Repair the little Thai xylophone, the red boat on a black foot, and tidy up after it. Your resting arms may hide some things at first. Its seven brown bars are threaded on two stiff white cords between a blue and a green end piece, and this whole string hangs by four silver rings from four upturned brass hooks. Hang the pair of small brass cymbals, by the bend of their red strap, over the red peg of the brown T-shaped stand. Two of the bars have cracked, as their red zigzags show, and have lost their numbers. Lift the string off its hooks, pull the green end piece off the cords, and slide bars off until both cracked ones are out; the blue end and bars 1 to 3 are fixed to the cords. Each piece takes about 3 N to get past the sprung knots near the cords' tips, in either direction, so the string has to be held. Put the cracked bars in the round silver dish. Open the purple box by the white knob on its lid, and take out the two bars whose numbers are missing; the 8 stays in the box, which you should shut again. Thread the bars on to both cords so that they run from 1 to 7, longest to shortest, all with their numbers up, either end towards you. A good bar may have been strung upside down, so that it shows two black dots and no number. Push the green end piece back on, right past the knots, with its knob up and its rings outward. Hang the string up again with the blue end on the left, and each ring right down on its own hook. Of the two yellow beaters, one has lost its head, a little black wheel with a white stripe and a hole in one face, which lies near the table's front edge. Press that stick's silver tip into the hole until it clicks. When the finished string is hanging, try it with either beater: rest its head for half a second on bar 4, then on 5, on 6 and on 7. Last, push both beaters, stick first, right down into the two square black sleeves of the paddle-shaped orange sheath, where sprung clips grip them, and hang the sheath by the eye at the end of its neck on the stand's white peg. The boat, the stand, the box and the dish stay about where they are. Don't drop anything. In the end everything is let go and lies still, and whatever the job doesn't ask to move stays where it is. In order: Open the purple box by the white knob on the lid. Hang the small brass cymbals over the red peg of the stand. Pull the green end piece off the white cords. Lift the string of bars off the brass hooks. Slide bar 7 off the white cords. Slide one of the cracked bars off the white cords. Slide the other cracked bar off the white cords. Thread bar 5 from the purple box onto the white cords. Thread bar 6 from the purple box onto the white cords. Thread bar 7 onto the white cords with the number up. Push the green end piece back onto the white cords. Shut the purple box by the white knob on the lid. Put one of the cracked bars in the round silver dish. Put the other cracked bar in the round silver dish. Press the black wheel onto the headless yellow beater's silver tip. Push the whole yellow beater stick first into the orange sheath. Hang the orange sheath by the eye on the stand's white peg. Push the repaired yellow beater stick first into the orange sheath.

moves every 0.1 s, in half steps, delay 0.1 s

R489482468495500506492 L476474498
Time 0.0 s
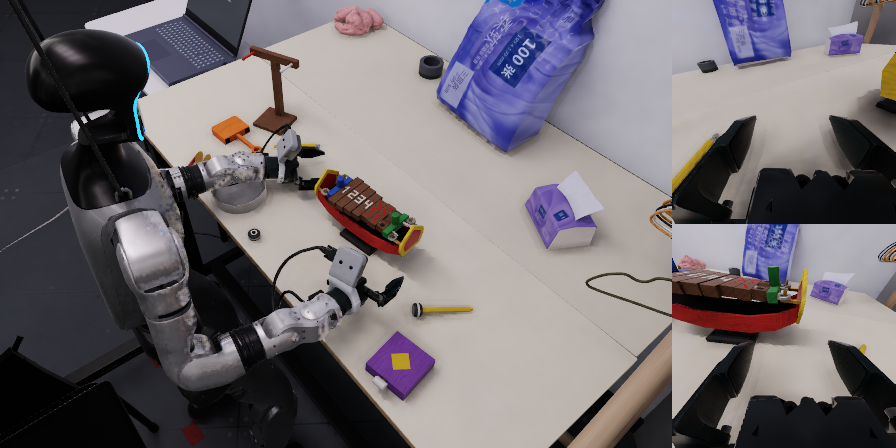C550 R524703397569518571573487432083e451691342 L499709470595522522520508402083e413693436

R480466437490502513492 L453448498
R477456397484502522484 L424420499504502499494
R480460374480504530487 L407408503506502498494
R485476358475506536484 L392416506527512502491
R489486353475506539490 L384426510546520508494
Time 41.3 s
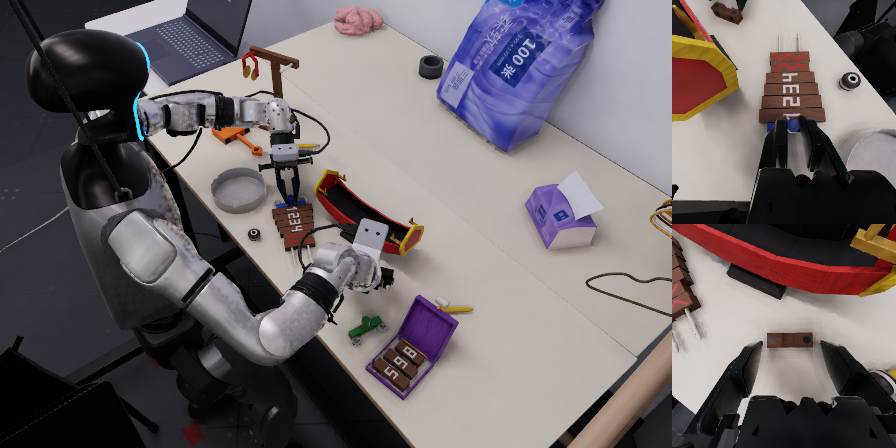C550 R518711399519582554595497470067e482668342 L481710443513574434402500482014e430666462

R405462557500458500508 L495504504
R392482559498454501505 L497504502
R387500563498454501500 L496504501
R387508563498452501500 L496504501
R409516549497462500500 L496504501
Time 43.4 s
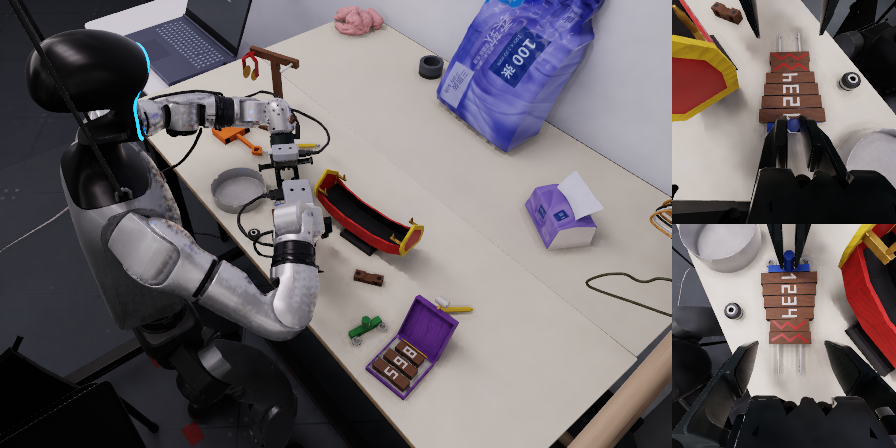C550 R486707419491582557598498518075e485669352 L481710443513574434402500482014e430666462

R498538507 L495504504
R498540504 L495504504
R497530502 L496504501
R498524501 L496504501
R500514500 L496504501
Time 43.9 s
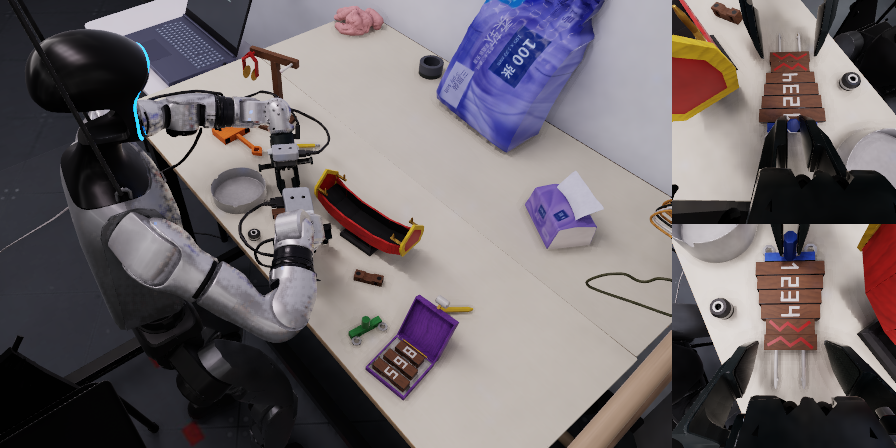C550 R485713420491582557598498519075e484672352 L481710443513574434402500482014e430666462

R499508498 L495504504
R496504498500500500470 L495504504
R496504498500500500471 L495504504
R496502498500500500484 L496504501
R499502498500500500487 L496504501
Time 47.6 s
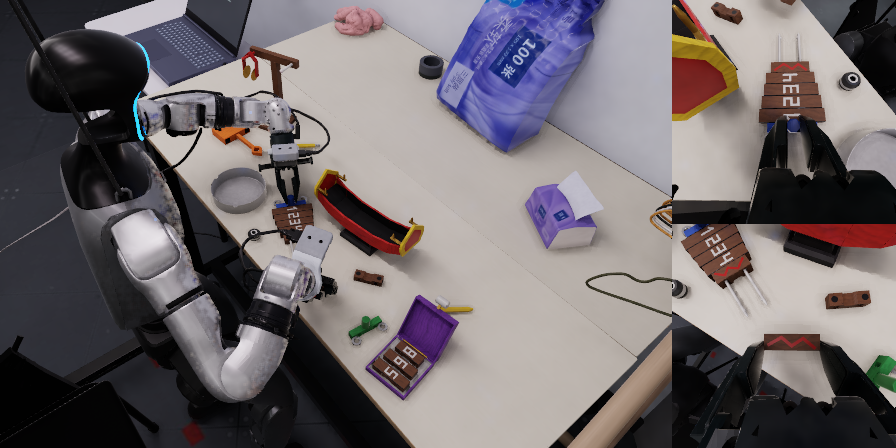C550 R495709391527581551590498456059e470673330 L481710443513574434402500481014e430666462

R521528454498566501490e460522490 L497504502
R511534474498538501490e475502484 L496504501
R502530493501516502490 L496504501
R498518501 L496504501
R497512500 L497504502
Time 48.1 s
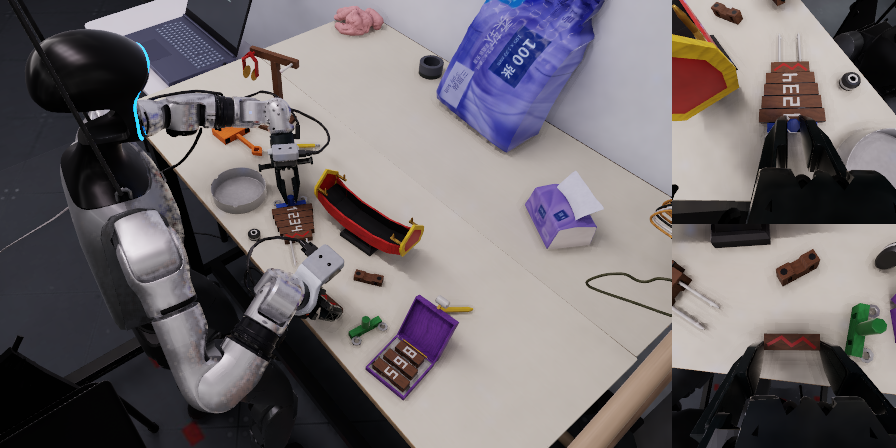C550 R500713384544581538568497427059e462679329 L481710443513574434402500481014e430666462

R494508502 L496504501
R493508500 L496504501
R493508500 L496504501
R493508500 L497504502
R494506502 L496504501
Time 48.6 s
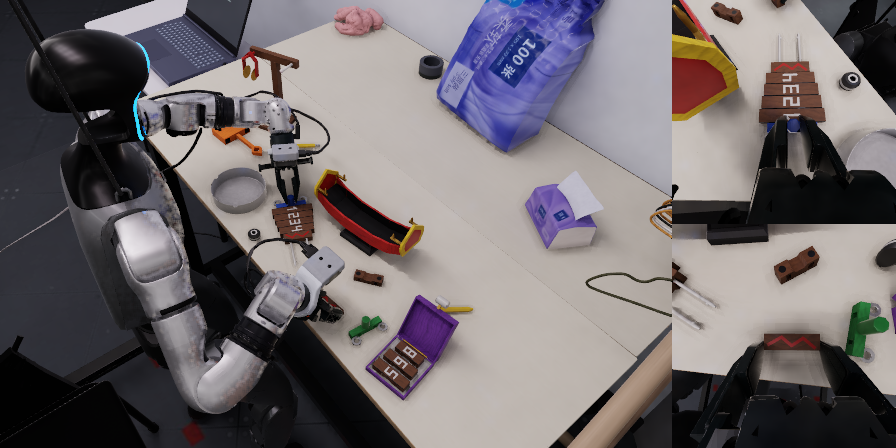C550 R500714384544581538568497427059e462679329 L481710443513574434402500481014e430666462

R496504501 L496504501
L496504501
L496504501
L496504501
L497504502
L497504502
R500500500498500501514 L496504501
R500500500498500501513 L496504501
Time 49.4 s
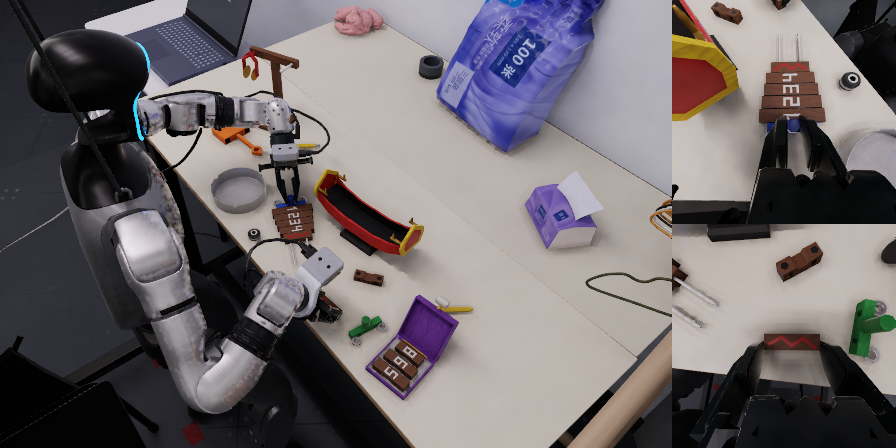C550 R499715384543582538568498427061e462680329 L481710443513574434402500482014e430666462

R498500501500500500509 L496504501
L496504501
L496504501
R501496502 L496504501
L497504502
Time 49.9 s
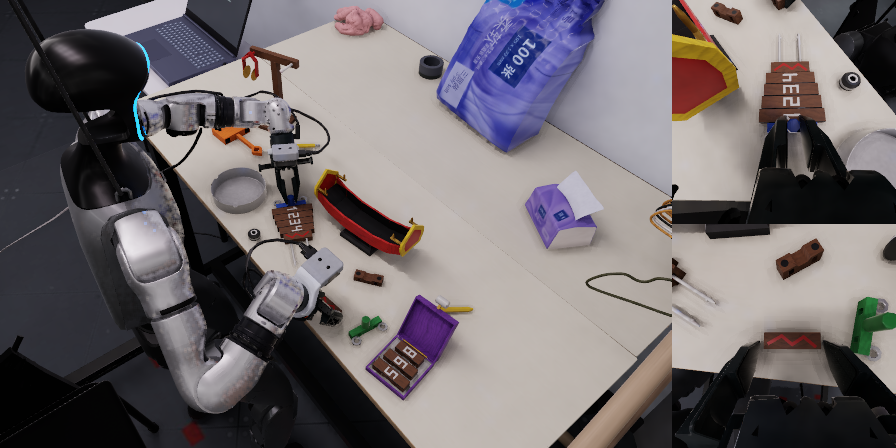C550 R499715384543582537568498427071e462680329 L481710443513574434402500482014e430666462

R501472502500498500500 L497504502
R501448504 L497504502
R482440546501464502500 L496504501
R464448585500434503500 L496504501
R451476607497414502500e586462560 L496504501
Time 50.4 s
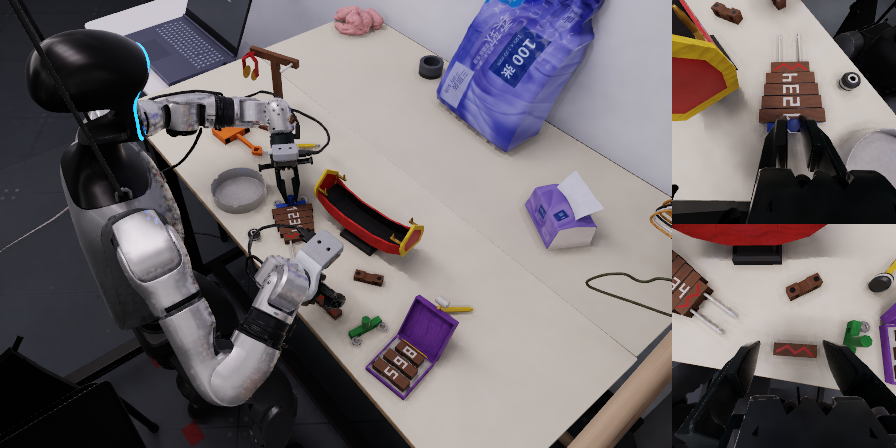C550 R499705390541580544576496435071e469676332 L481710443513574434402500482014e430666462

R444500608492410506500e572470576 L496504501
R448520607490412503500 L496504501
R452526609491412502500 L496504501
R469532581492430499500 L496504501
R481534562493444498500 L497504502
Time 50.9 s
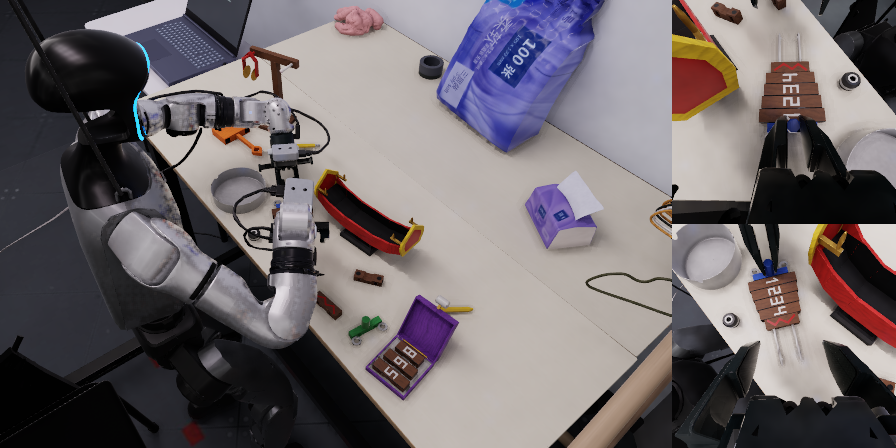C550 R487703417501581559600498500071e484669349 L481710443513574434402500482014e430666462

R490526533496470501500 L497504502
R501514514499488498500 L497504502
R505502504 L496504501
R506496505 L496504501
R507496502 L496504501
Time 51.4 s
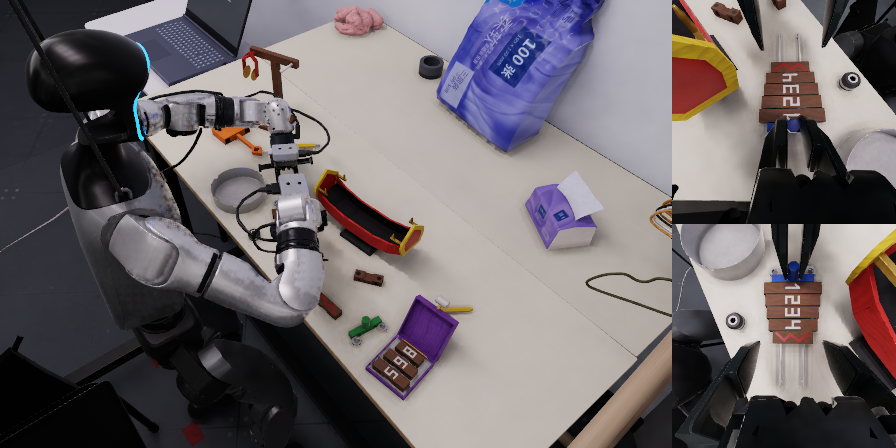C550 R484707423490582556598498520071e487665355 L481710443513574434402500482014e430666462

R508496504 L496504501
R507496502 L496504501
R505496504 L496504501
R502496503 L496504501
R503496500 L497504502
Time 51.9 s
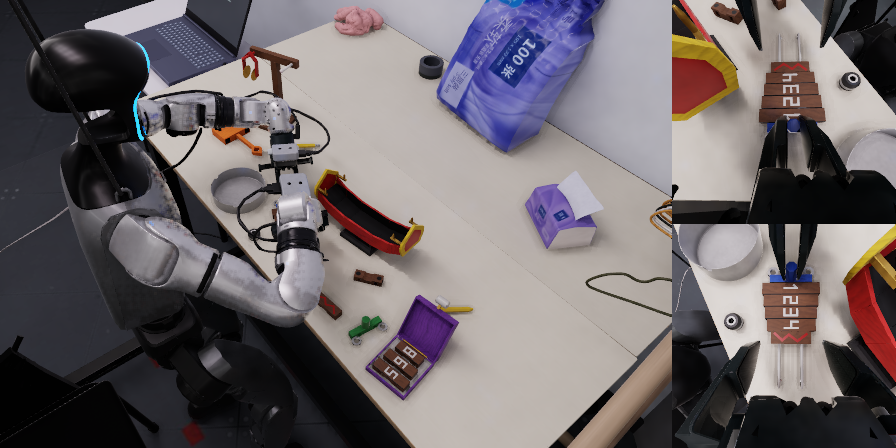C550 R484707423491582556598498519071e487666355 L481710443513574434402500482014e430666462

R501498502 L497504502
L497504502
L496504501
L496504501
L496504501
R500514503 L496504501
R498530507 L496504501
R498538507 L496504501
R498540504 L497504502
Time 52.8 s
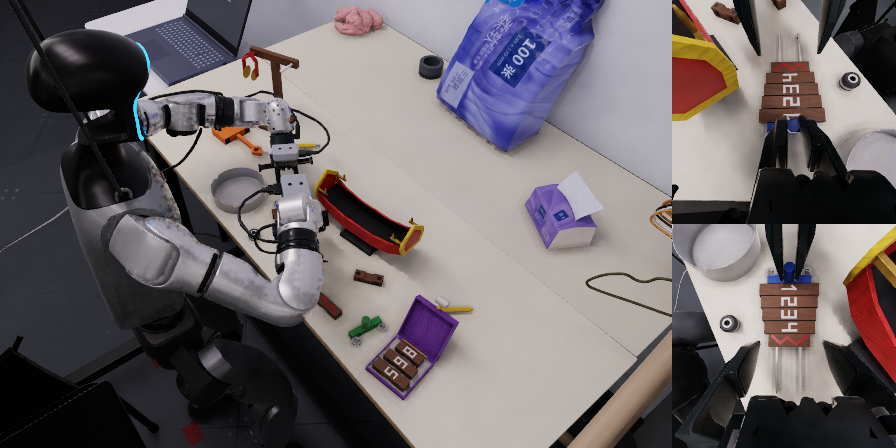C550 R484709424491582557598498519071e487666356 L481710443513574434402500482014e430666462

R500530503 L497504502
R497524502 L496504501
R497516500 L496504501
R496510498 L496504501
R496506498498500501471 L497504502
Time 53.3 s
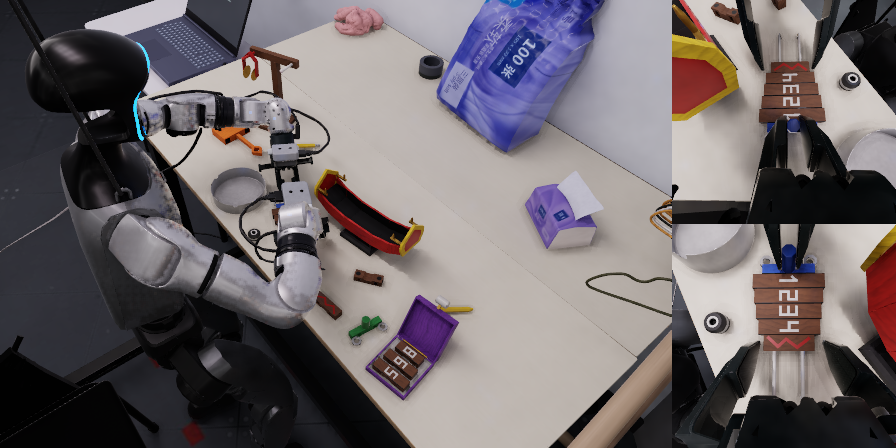C550 R485714425492582557598497519071e486669357 L481710443513574434402500482014e430666462

R496504498498500501471 L496504501
R498504497498500501484 L496504501
R499504498500502500488 L496504501
R499504498500502500488 L496504501
R499504498500500500488 L496504501
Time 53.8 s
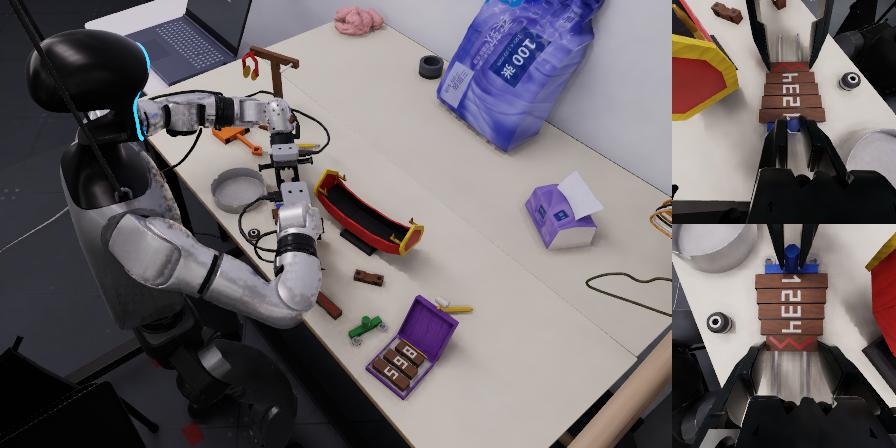C550 R484714425490582557598498519055e486669356 L481710443513574434402500481014e430666462

R501504482 L496504501
R506504465 L497504502
R509502446 L496504501
R511502439 L496504501
R510502440 L496504501
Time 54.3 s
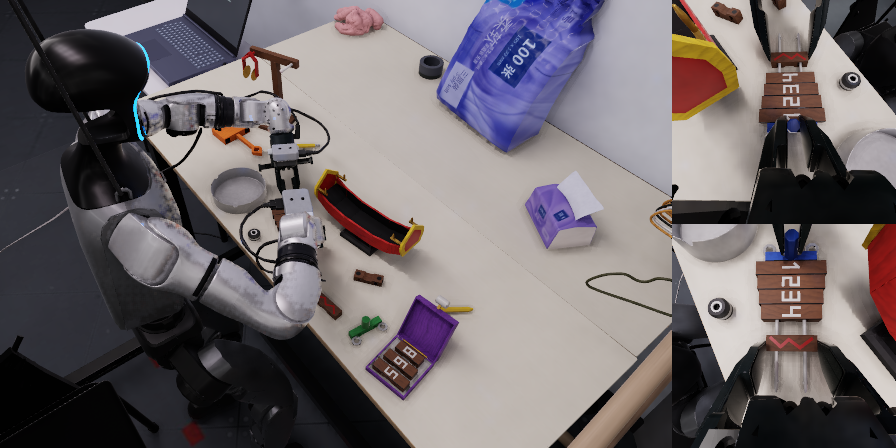C550 R485714419490581558598498519055e486668351 L481710443513574434402500481014e430666462

R509502448 L497504502
R508502454 L497504502
R507502457 L496504501
R508500454 L496504501
R508500451 L496504501
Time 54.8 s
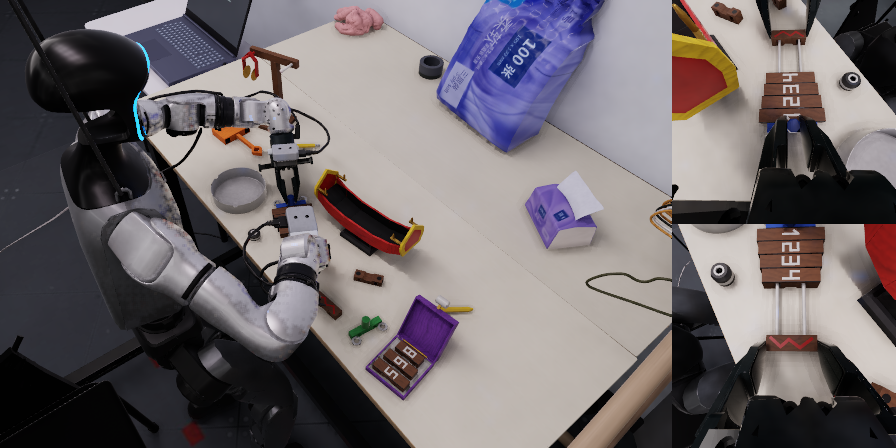C550 R487714409491581558598498519055e484664341 L481710443513574434402500481014e430666462

R506500458 L496504501
R505500466 L496504501
R503500480 L496504501
R500500490 L496504501
R499500496 L496504501
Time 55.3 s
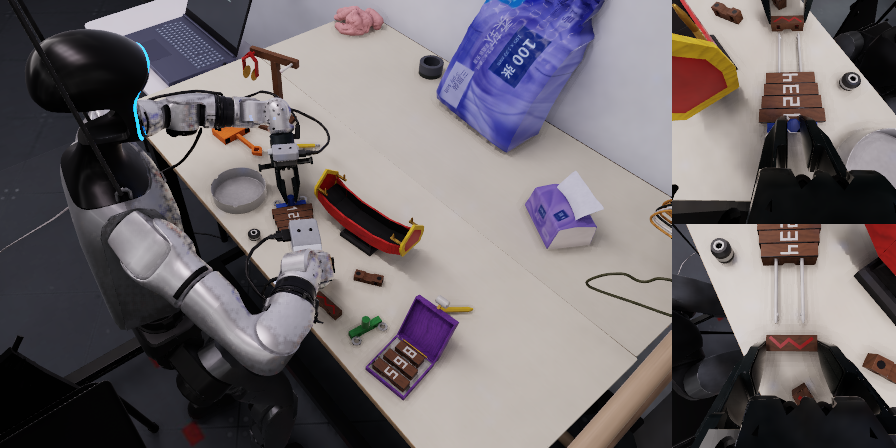C550 R489714402491581557598497519055e482661335 L481710443513574434402500481014e430666462

R499500496 L496504501
R499500496 L496504501
R499500496 L496504501
L496504501
L496504501
L496504501
L496504501
L496504501
L496504501
L496504501
R502470486500504500490 L496504501
R505442474 L496504501
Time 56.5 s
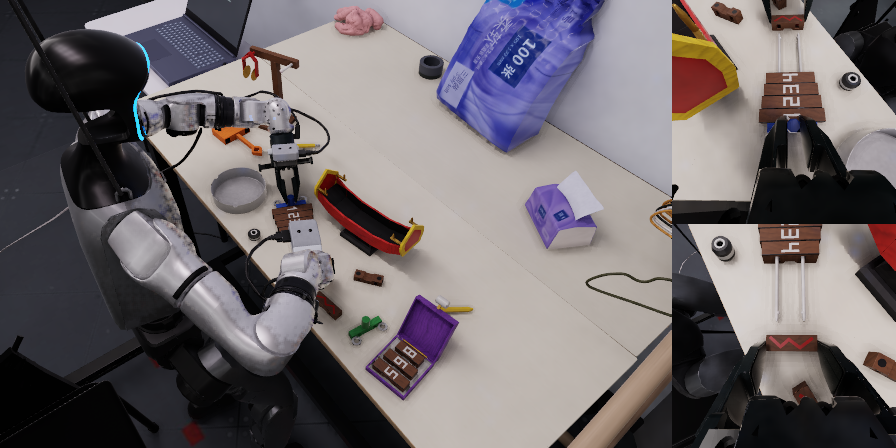C550 R489714401492582557598497519055e481660334 L481710443513574434402500481014e430666462

R506442458501536502490 L496504501
R507458450502564503490 L496504501
R509482448504584502490 L496504501
R513490458506586501490 L496504501
R513502465507588500490 L496504501
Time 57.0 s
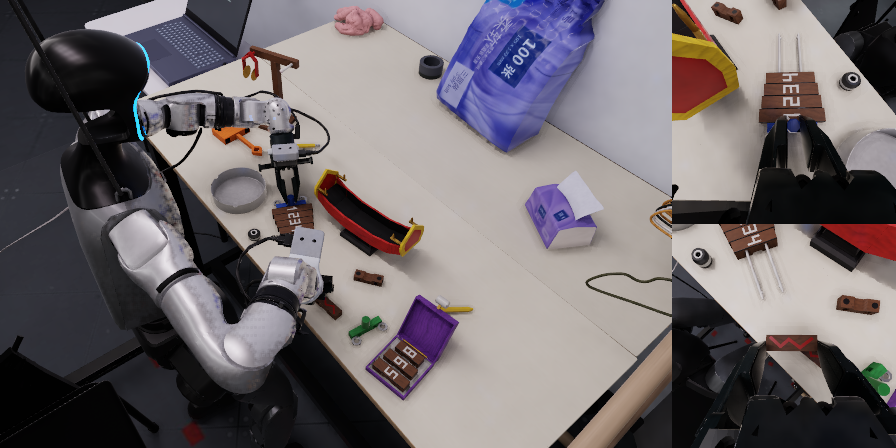C550 R492707388514583553598497479055e475652324 L481710443513574434402500481014e430666462

R518508464506590498490 L496504501
R514512469504576499490 L496504501
R512512476503560498490 L496504501
R507508490503534500490 L496504501
R502504496501516502490 L496504501
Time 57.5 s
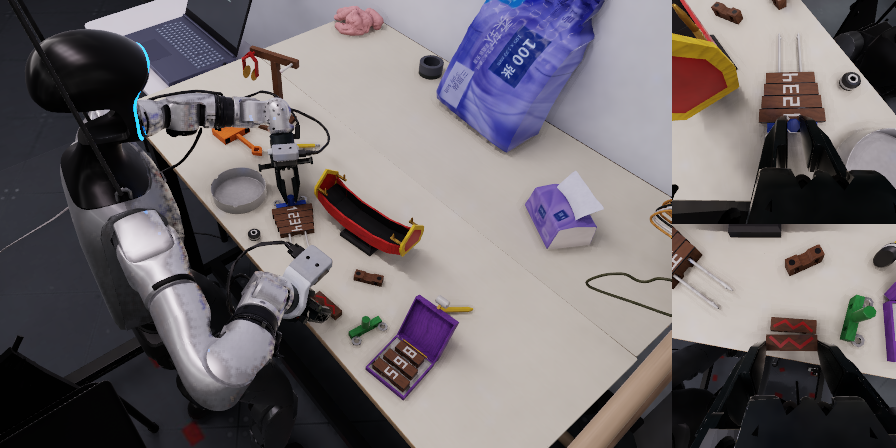C550 R495710381542582539571497430055e470653320 L481710443513574434402500481014e430666462

R499514498 L496504501
R497524500 L496504501
R499528498 L496504501
R501526494 L496504501
R496520495 L496504501
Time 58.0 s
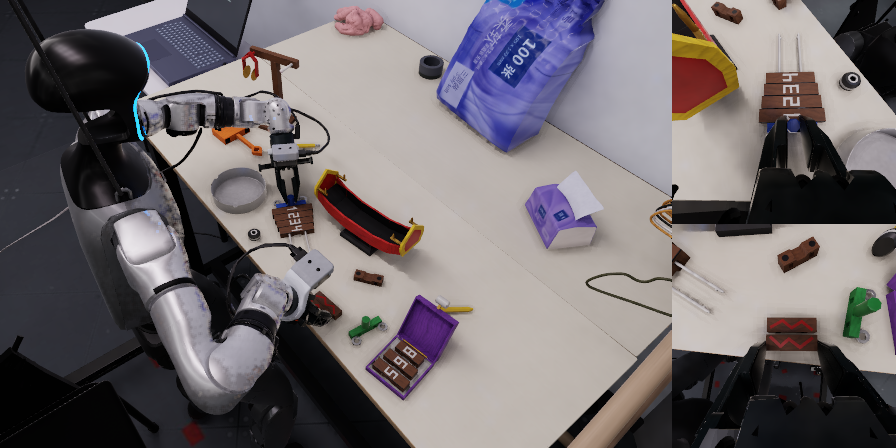C550 R495712381544582538568497427055e469657320 L481710443513574434402500481014e430666462

R496512495e492514499 L496504501
R498508497 L496504501
R500504497 L496504501
L496504501
L496504501
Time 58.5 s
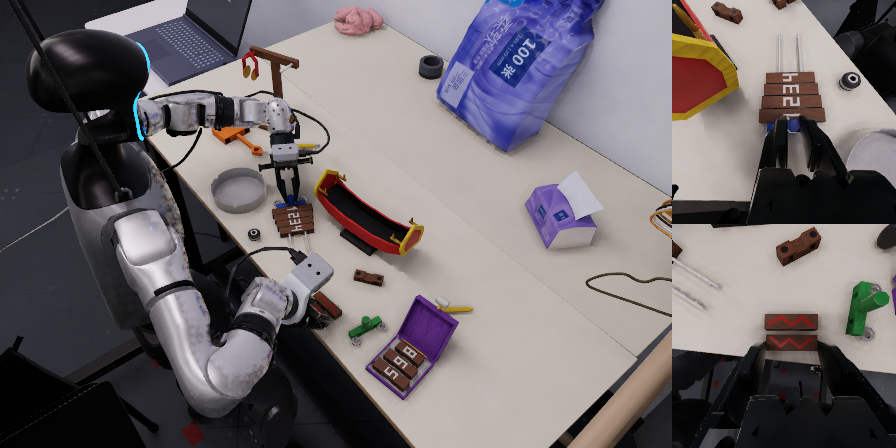C550 R495714380543582537568497427055e468659320 L481710443513574434402500481014e430666462

R499504498 L496504501
L496504501
L496504501
L496504501
L496504501
L496504501
L496504501
R497502500500500500514 L496504501
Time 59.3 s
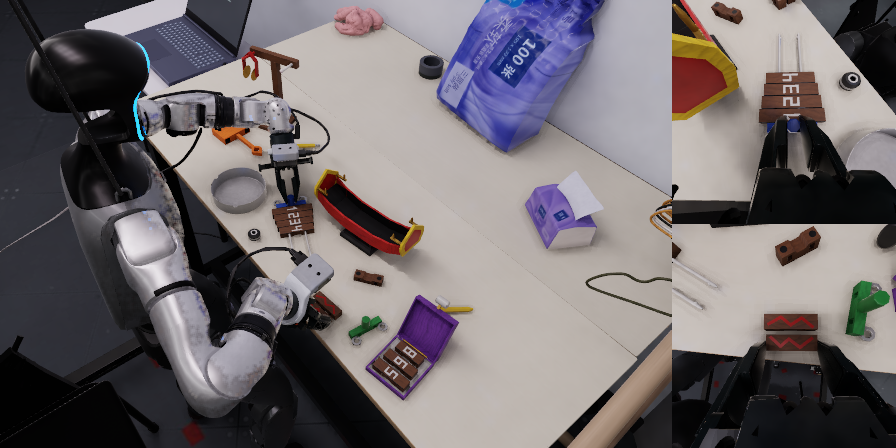C550 R495714380544582537568497427055e468659320 L481710443513574434402500481014e430666462

R497502500500500500513 L496504501
R498500501500498500509 L496504501
R504496502 L496504501
R504496502 L496504501
R504496499 L496504501
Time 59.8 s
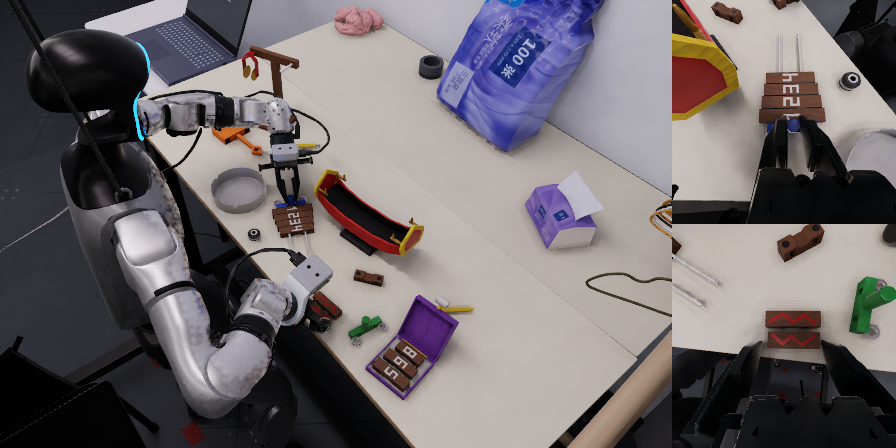C550 R494715380542582537568498427067e468658320 L481710443513574434402500481014e430666462

R506470498 L496504501
R506442498 L496504501
R532430476500498503508 L496504501
R564432452502498506508 L496504501
R594446429502498506510 L496504501
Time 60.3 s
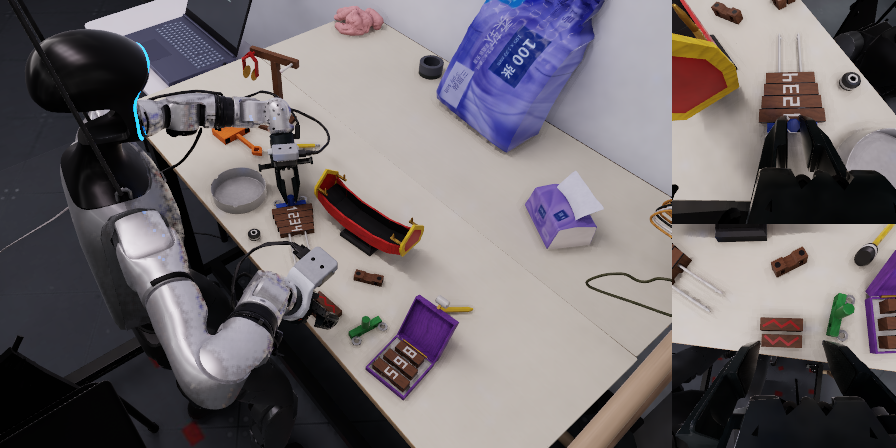C550 R498706375542584535570495428072e469649319 L481710443513574434402500481014e430666462

R611452431505498504506 L496504501
R621460431507496500505 L496504501
R621472418502498499500e508570484 L496504501
R595494413492500503500 L496504501
R568514414485502506500 L496504501
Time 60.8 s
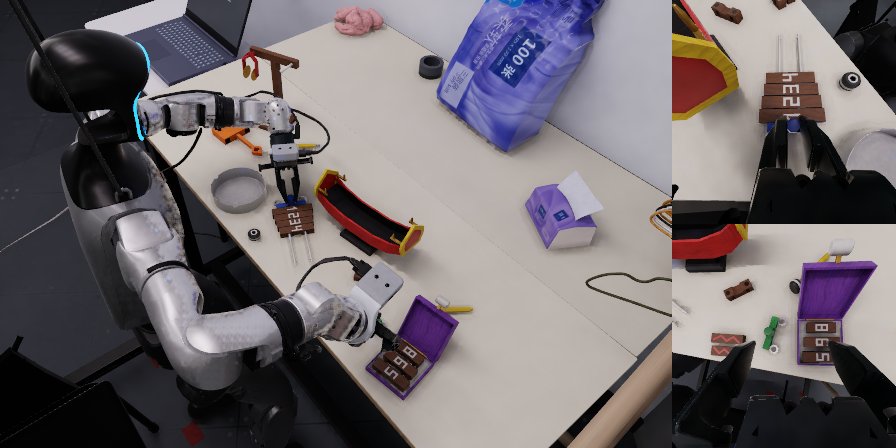C550 R522697362539583541573499432082e469640320 L481710443513574434402500481014e430666462

R531522439488504507500 L496504501
R513512465492504503500 L496504501
R504502485 L496504501
R504498495 L496504501
R505496496 L496504501
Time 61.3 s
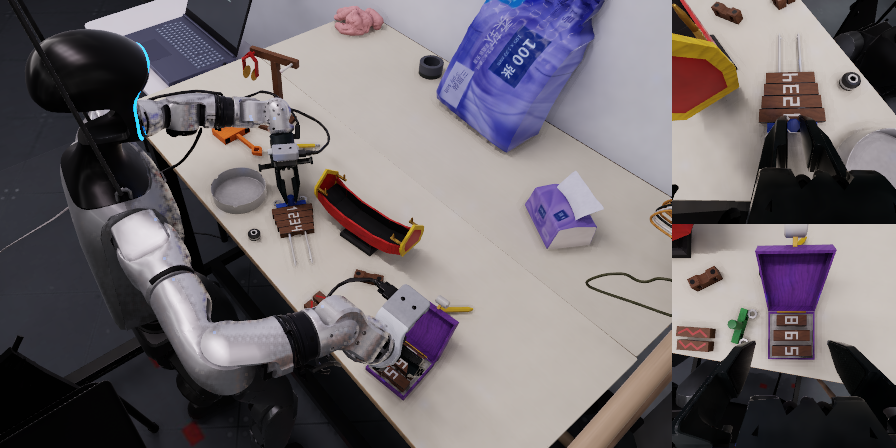C550 R527700353537586536573498431082e472645321 L481710443513574434402500481014e430666462

R505496496 L496504501
R503496498 L496504501
R504496499 L496504501
R503496500 L496504501
L496504501
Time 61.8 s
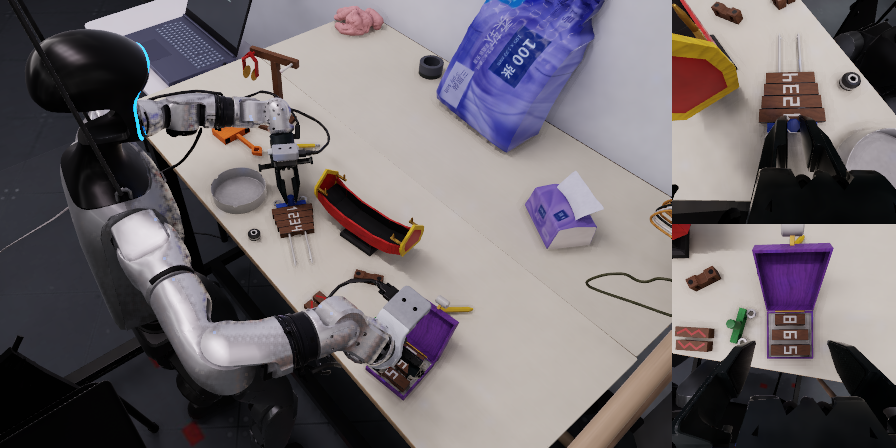C550 R528700352537586535572498431082e472645321 L481710443513574434402500481014e430666462

L496504501
L496504501
L496504501
R496510495 L496504501
R491518492 L496504501
R488526487 L496504501
R488528487 L496504501
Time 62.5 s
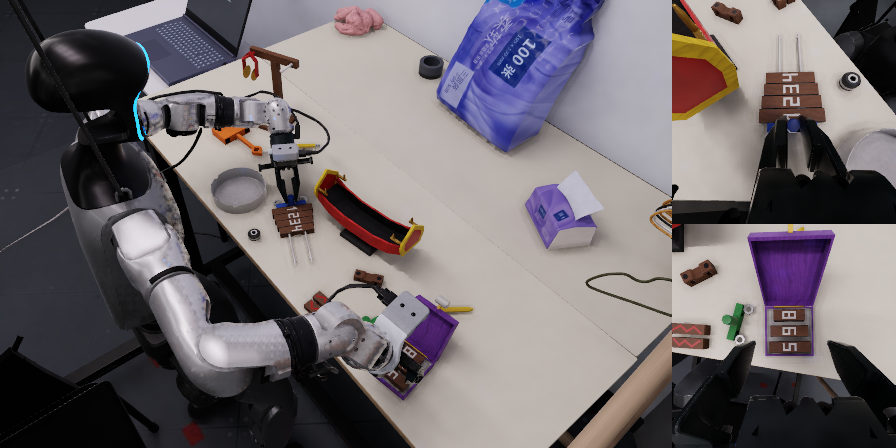C550 R526703351536586535572498430082e471645321 L481710443513574434402500481014e430666462

R491520492 L496504501
R495514496 L496504501
R496508501 L496504501
R498504501 L496504501
R498508504 L496504501
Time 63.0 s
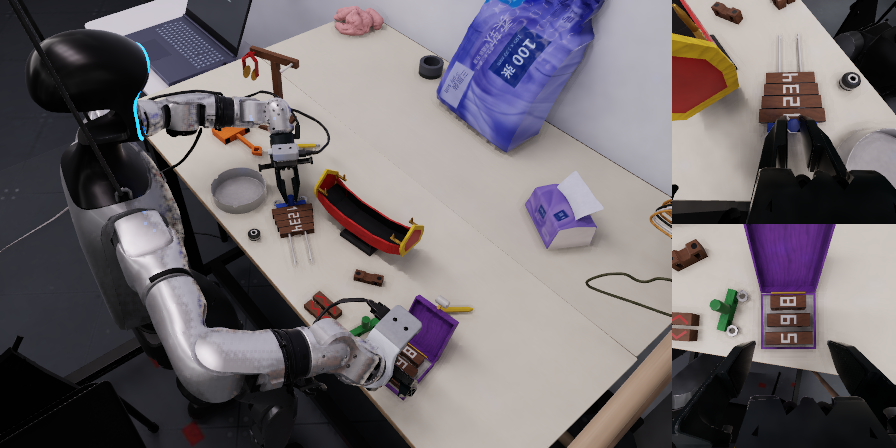C550 R525707348537586535572497431082e469646320 L481710443513574434402500481014e430666462

R501516504 L496504501
R501526504 L496504501
R500532500 L496504501
R500528497 L496504501
R500522497 L496504501
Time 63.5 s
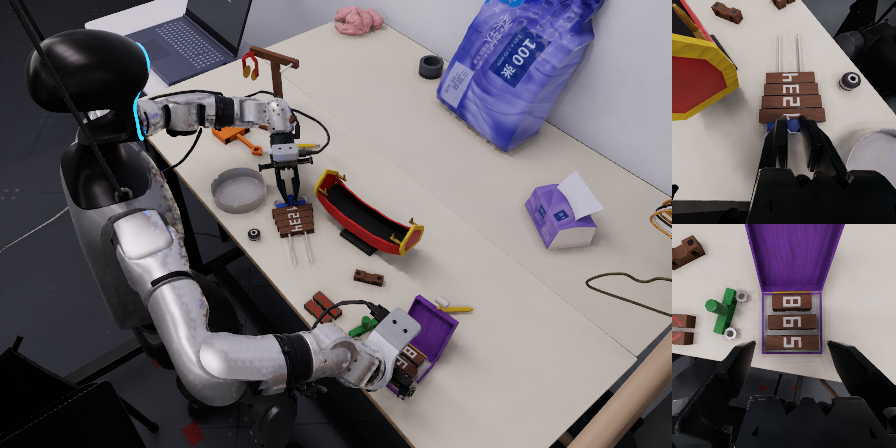C550 R525710350537585537572498431082e470649320 L481710443513574434402500481014e430666462

R500514497 L496504501
R499508498 L496504501
R498504501500498500470 L496504501
R498504501500498500470 L496504501
R497504500498498501483 L496504501
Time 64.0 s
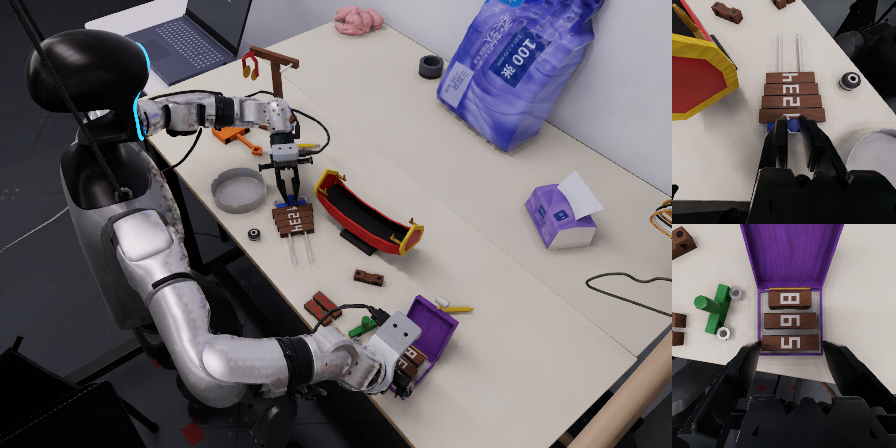C550 R525712349538585536572497431066e470651320 L481710443513574434402500481014e430666462

R497504500500500503490 L496504501
R496504501500500503490 L496504501
R497504500501500502490 L496504501
R496484501 L496504501
R496464501 L496504501
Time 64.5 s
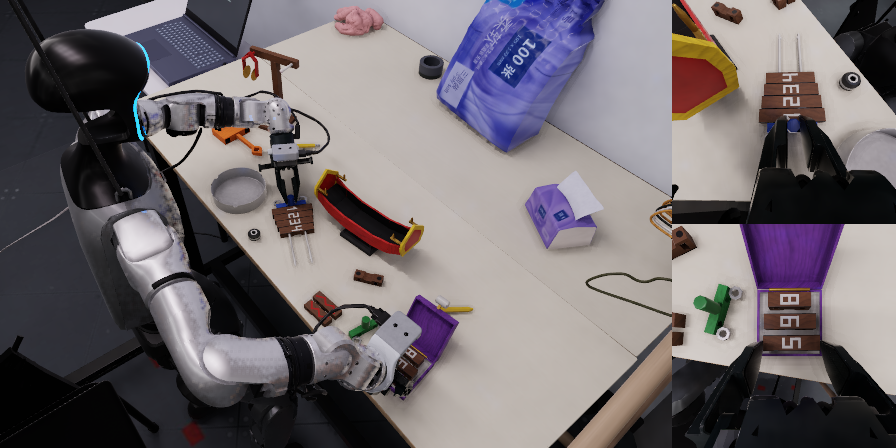C550 R525712349537586536572497431063e470650320 L481710443513574434402500481014e430666462

R486424521501494502490 L496504501
R479394541503488500490 L496504501
R454400575508458504490 L496504501
R436414601513430508490 L496504501
R427444613514410505490 L496504501
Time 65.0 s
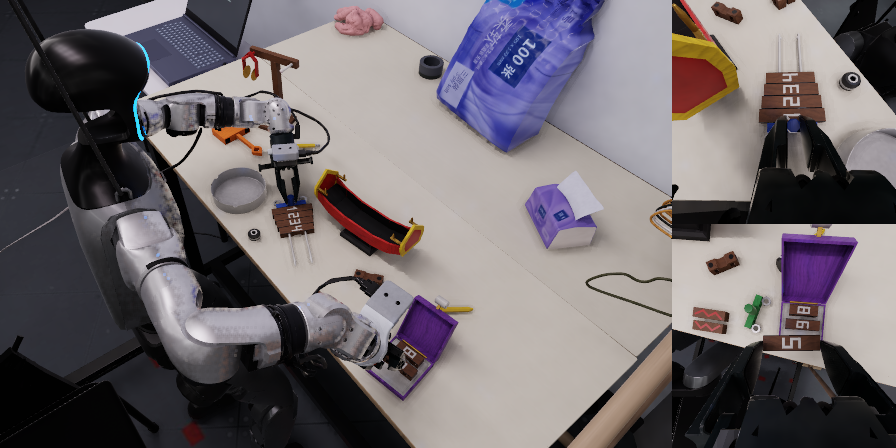C550 R519696355529587540582500443063e469637321 L481710443513574434402500481014e430666462

R426468604504402499490 L496504501
R422502602498406494490 L496504501
R416530591488414491490 L496504501
R420552583488442494490 L496504501
R431558577491466494490 L496504501
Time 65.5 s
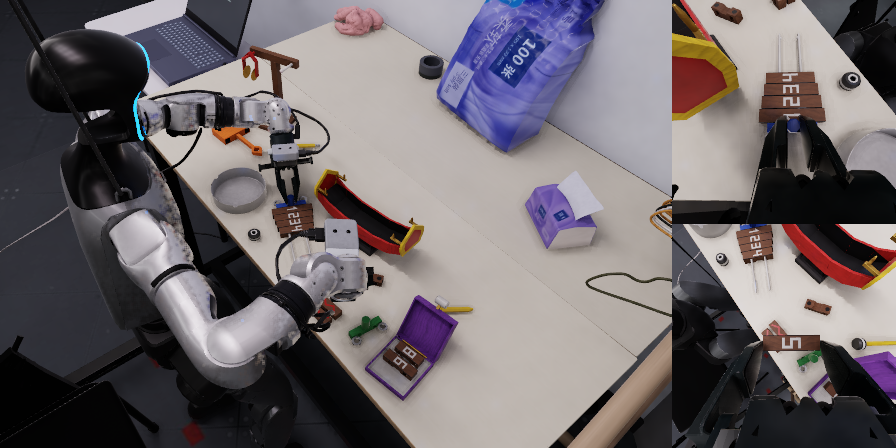C550 R502692382496584555600499508063e474646324 L481710443513574434402500481014e430666462

R445560564493486498490 L496504501
R459556556496494498490 L496504501
R471556547 L496504501
R474554545 L496504501
R482550539 L496504501
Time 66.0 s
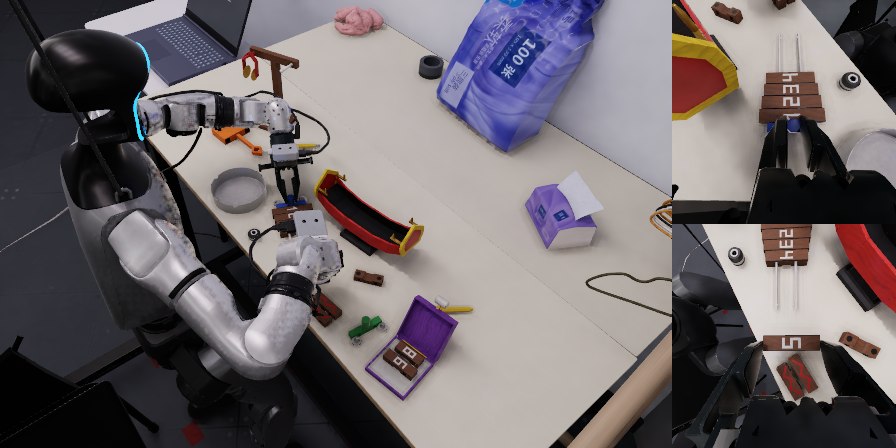C550 R491705396490585552598500519063e480659332 L481710443513574434402500481014e430666462

R488544534 L496504501
R495530524 L496504501
R498518517 L496504501
R502506509 L496504501
R500500507 L496504501
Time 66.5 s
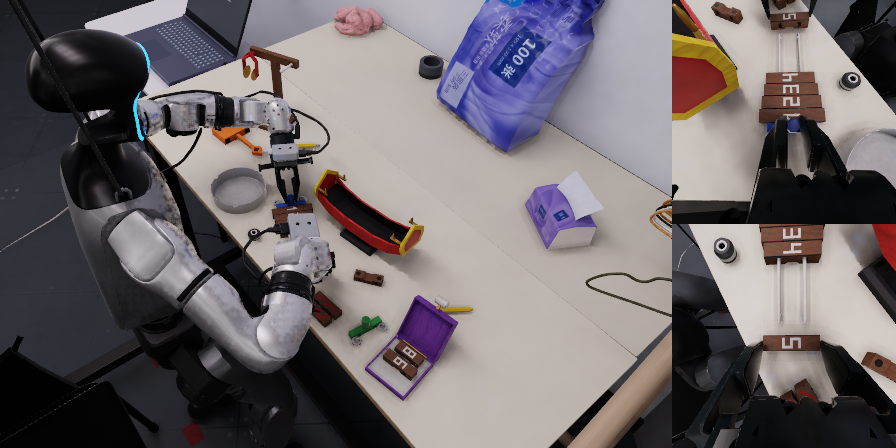C550 R488713402491586551598500519063e481666338 L481710443513574434402500481014e430666462

R502496506 L496504501
R500494507 L496504501
R500494507 L496504501
R499494506 L496504501
R498496504 L496504501
R498496504 L496504501
